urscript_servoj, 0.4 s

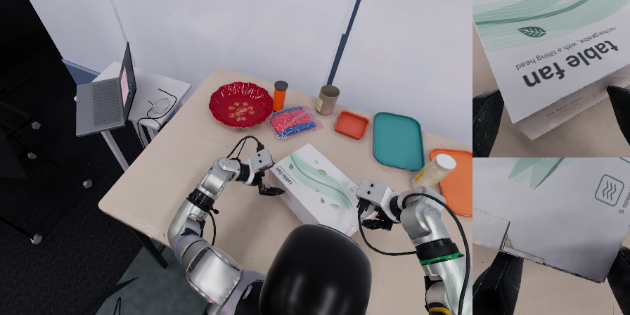R joints -92 -51 63 13 15 45 77, 347 -90 146, 13 31 -94, 99 -2 13, 59. L joints -25 48 7 -4 -26 39 -58, 333 157 126, 54 -73 -43, -79 -61 4, 80. Camera -81 44 811, 49 30 -82, 52 -86 0
servoj([-1.6041, -0.8908, 1.0963, 0.2193, 0.2562, 0.7927, 1.3484]) # right
rq_move(69) # right
servoj([-0.4336, 0.8335, 0.1221, -0.0713, -0.4459, 0.6786, -1.0088]) # left
rq_move(2) # left

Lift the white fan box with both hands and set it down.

servoj([-1.6394, -0.7618, 1.0772, 0.4518, 0.2493, 0.3665, 1.4644]) # right
rq_move(91) # right
servoj([-0.0480, 0.6254, 0.3434, -0.6665, -0.6038, 0.8076, -0.7458]) # left
rq_move(34) # left
